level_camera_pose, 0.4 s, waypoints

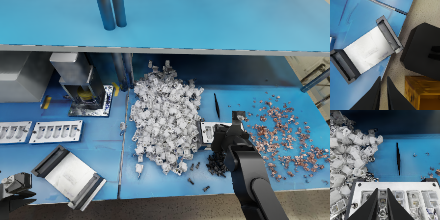R 226 469 217, -1 57 82, 100 1 1, 13. L -273 420 1, 31 94 14, 41 0 -91, 9. Camera 553, 7 86 51, 100 -8 0
R556617304499557582600501501013 L432605250531594514541500409009

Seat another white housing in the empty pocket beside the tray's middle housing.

R557617303499557582600501501000
